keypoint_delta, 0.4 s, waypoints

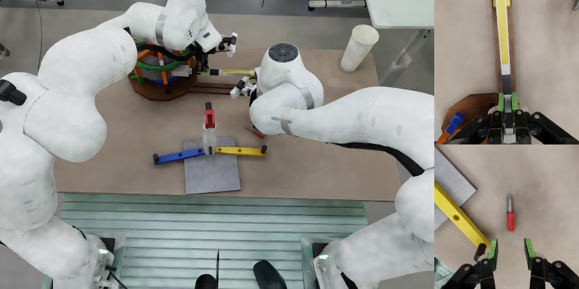R 163 960 531, 1 100 0, 52 0 85, 39. L -26 927 722, 15 99 -1, -5 -1 -100, 13. Camera 1036, 1 90 44, 100 -1 0

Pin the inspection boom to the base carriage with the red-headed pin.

R502563500495499499500499507 L500500500501500512500500488
